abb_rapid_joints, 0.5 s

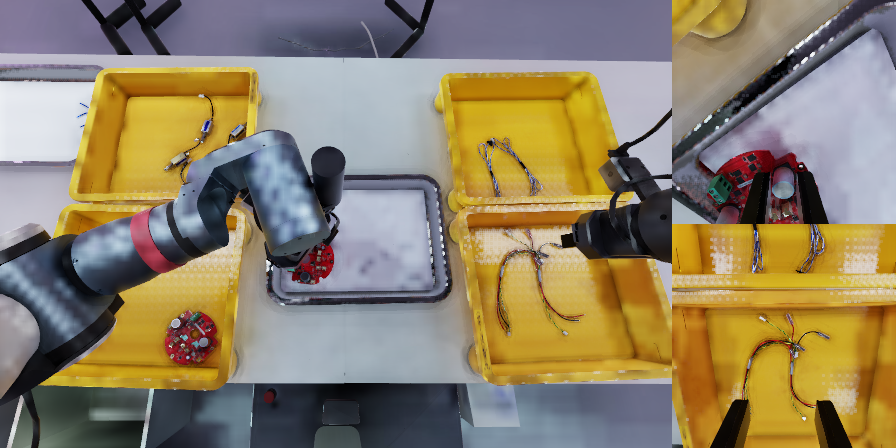R joints -7 -36 -22 -125 -42 108 -83, 244 -375 150, 10 1 -99, 3 -100 -1, 45. L joints -48 31 -51 -106 36 96 -33, 259 74 62, 1 1 -100, 82 -58 1, 16. Camera 130 17 611, 29 -1 -96, 1 -100 1
T_ROB_R: MoveAbsJ [-7.4,-35.9,-21.6,-124.8,-42.5,107.9,-83.4], vmax, fine, tool0;
T_ROB_R: g_MoveTo 45.4;
T_ROB_L: MoveAbsJ [-48.0,31.1,-51.1,-106.5,35.9,96.3,-33.1], vmax, fine, tool0;
T_ROB_L: g_MoveTo 15.7;

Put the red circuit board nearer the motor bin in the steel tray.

T_ROB_L: MoveAbsJ [-47.8,29.7,-54.3,-99.3,34.3,90.0,-32.1], vmax, fine, tool0;
T_ROB_L: g_MoveTo 0.0;
